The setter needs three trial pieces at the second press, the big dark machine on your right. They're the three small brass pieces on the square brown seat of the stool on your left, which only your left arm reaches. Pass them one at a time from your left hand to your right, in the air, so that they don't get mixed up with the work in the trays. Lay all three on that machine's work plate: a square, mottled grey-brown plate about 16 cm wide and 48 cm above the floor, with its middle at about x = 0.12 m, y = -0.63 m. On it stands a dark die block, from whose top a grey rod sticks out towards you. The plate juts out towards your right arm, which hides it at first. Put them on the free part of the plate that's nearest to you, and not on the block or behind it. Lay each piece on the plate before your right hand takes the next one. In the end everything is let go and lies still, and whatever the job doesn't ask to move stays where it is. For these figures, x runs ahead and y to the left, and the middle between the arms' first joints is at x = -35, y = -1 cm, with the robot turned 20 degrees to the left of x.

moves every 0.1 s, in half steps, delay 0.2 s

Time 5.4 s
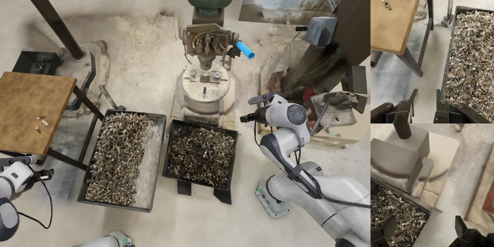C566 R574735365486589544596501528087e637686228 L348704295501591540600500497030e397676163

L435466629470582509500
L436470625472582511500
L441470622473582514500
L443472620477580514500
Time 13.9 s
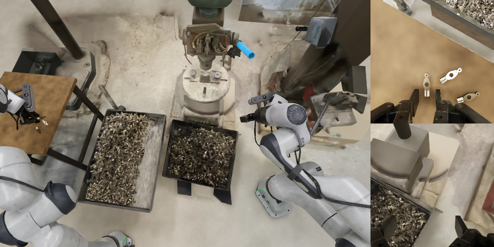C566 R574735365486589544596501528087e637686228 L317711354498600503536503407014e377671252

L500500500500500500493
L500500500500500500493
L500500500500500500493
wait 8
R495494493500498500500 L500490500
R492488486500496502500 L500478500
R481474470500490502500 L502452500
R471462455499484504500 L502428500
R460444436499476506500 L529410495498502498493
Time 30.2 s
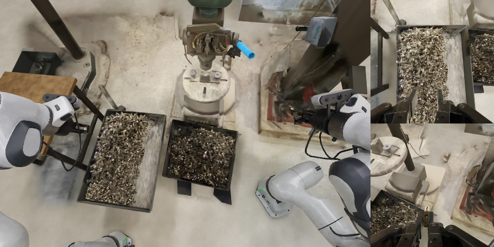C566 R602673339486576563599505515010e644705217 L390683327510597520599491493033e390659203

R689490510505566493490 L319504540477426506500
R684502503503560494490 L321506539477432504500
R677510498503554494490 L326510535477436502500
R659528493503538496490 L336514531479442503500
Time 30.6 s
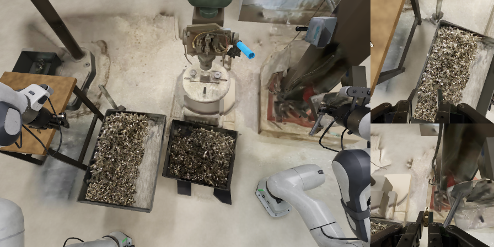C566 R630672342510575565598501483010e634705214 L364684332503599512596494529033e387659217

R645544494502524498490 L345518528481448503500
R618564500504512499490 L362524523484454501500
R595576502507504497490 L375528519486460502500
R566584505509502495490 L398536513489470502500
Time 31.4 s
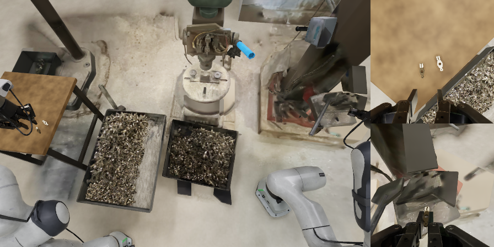C566 R662688342519577561595502467010e631712210 L326694338500600500579500561033e377665240

R509550510508502491490 L489552496
R505538509507502493490e464532484 L495546491
R505530509507500493490e462528487 L498540487
R503520505507500493490 L501528484
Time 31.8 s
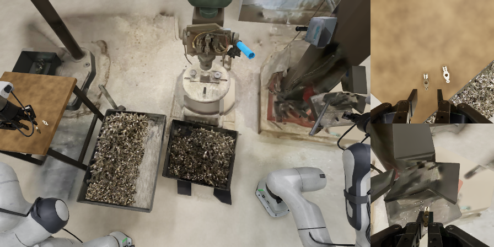C566 R663696344520577561594502467010e627715208 L323700340500600499579500562033e376666241

R502514502507500495490 L503520482
R498508502507500497490 L503512480
R496504501509500497490e477520492 L503508482
R494502501509500497490e479520492 L503506482
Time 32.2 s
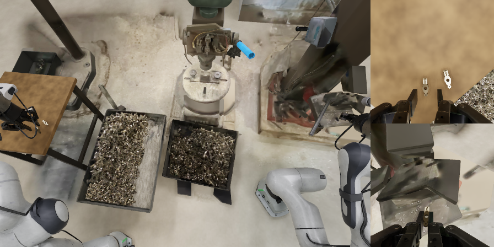C566 R664699344522577560594500466010e624716208 L323703340501600499578500562033e377665241

R494500501509500497490 L503506484
R494502499506498499490 L503506484
R492500499506498499490 L503506484
R490500500506498499490 L503506484
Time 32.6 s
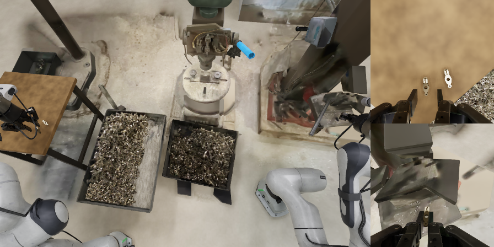C566 R665699344523576561594499465010e623716207 L323703340501600499578500562033e377665240

R490500500508498499490 L502506486
R490500500508498499490 L502506486
R490500500508498499490 L502506486
R490500500508498499490 L502506488
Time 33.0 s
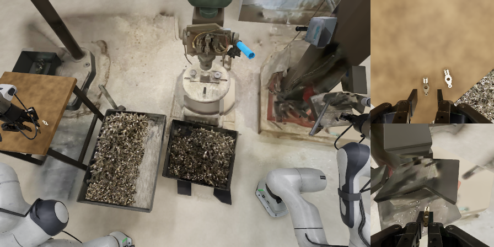C566 R665699344523576561594499466010e623716207 L323703340501600500578500562033e377665240

R490500500508498499490 L502506488
R492500499506498499490 L502506490
R494502497 L501504492
R496500497 L501502496
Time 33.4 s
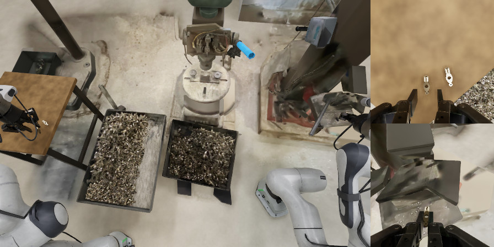C566 R664699345522575562594500466010e623717207 L323704339501600500578499562033e377664238

hold
hold
hold
hold
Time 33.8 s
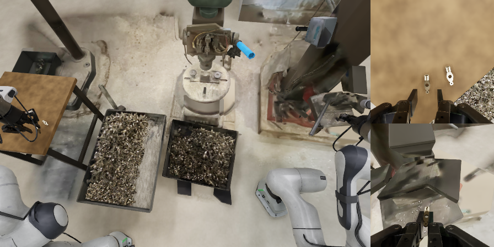C566 R664699344523574563594500466010e622719206 L324704338501600500578499562033e377664238

R501504506 L498506498
R502508513 L498512500500498502500
R505518519 L500524500500496502500
R508524524e479480505 L500532498
R509522518e475478504 L502526498
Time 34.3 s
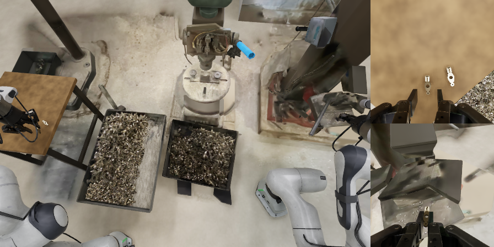C566 R663700345522574564594500467010e622719206 L323705338500600500578500562033e378664237

R511522516 L503520496500496500500
R514522515 L503514496
R511520516 L503510496
R510516514e476470508 L502508498
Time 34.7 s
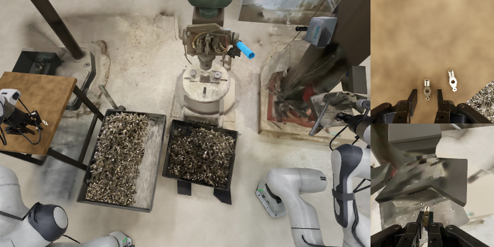C566 R663703347522573565594500467010e620719206 L323709338500600500578500563033e378664236

R512516514e476470508 L502506498
R514516513 L502506500500496500500
R514516513494504501490 L502504500
R512514512494504501490
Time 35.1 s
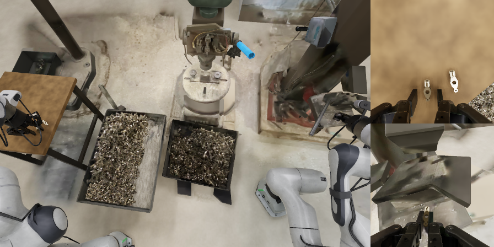C566 R663705349522573565595501467010e617719206 L323711338501600500578500563033e378663235

R510512512
R510508510e482470509
R511506508e484472509
R511504506
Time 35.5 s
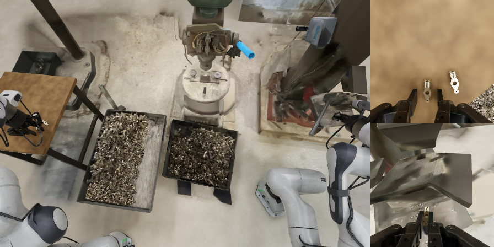C566 R664707349522573564594500467010e616718206 L323711338501600500577500564033e378663235

R511504506
R509502508
R509502508
R507502507
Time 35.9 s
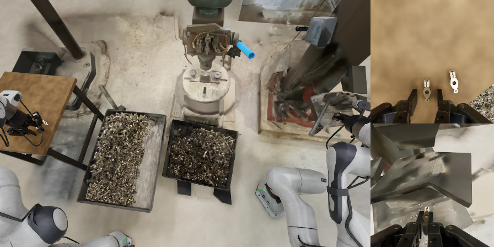C566 R664707349522573564594501466010e614717207 L323711338501600500577500564033e378663235

R507502507
R509502508
R509500508
R509500508
R509500508
R509500508
R509500506
R507500505
R508498503498502500514 L500500500500500502466
R506496501498500500506 L500500500500500502466
R506494499498500500506 L500500500500500500468
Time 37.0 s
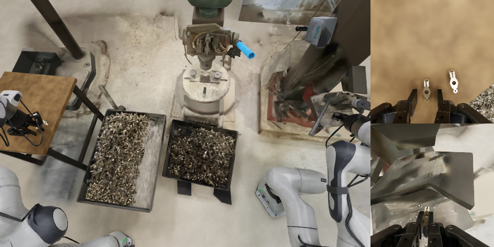C566 R664708350523574564594500466010e614716207 L323711338500600500577500564032e378663235

R504494499 L500502500500500500483
R504494499 L500502500500500500490
R504494499 L500502500500500500490
R504494499 L500500500500500500490
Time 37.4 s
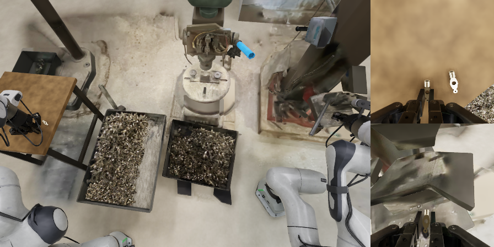C566 R665708350523574564594500466016e614715207 L323711338500600500577500564010e379663235

R504494499
R504494499
R504494499
R502496498
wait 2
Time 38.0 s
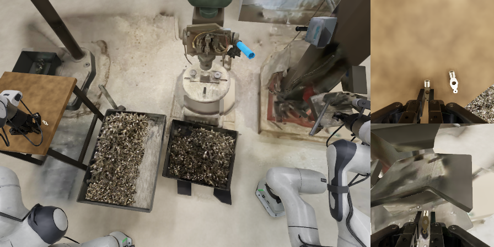C566 R665707351523574563594500466016e614715207 L323711338500600500577500564010e379663235

R498502498
R498502498
hold
hold
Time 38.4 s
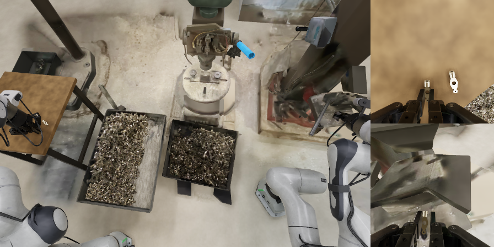C566 R665707350523574563594500466016e614714208 L323711338500600500577500564010e379663235

hold
R495490491 L500490500
R494480485 L500478500
R489456472 L500452500
R484434463 L500428500
R471398455502498500500e487488504 L529410497502508500490
R462370451502494500500e492474509 L556402495504516501490
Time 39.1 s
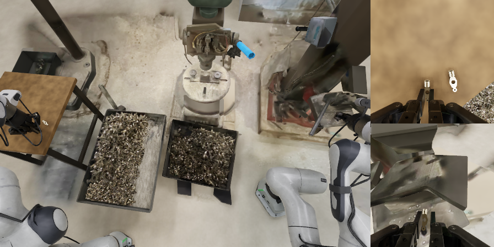C566 R665703348522575562594500466016e613713208 L324707338500600500577500564010e379663235

R434354460502480502500 L605420491506530499490
R413348473500468502500 L645440484508542499490
R380370492499456506500 L671460474510554500490
R355392506497448508500 L679478461512560500490
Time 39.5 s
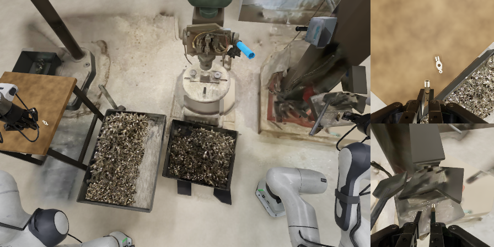C566 R655684340517574565596501473016e614711209 L335695338499600505582498557010e381662231

R336426511496440510500 L676492455514564500490
R327450505494438509500 L672498452516566499490
R324474494495434507517 L669504450517568497490
R326486485497434508517 L670504452519570493490
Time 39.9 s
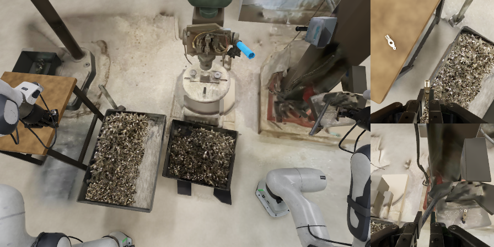C566 R631670340495575566600505502016e623705212 L363690334500599511595496532010e387659217

R330498475497432508517 L672504454520572489490
R331504467494430509505 L672504454518572487490
R334510460493430507500 L670502454519574485490
R335514456493428507500 L670502454517574483490
